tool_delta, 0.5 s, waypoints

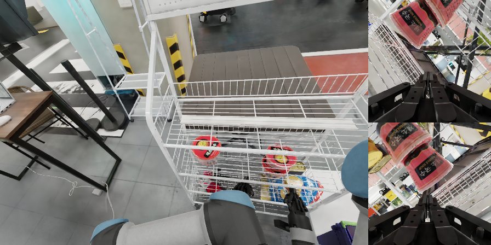R 343 811 220, 22 3 97, -74 -64 19, 2. L 160 816 280, 51 0 86, -55 77 33, 1. Camera 1400, -14 75 64, 98 19 0

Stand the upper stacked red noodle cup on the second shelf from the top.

R492470524500496499499 L517504535502501509499
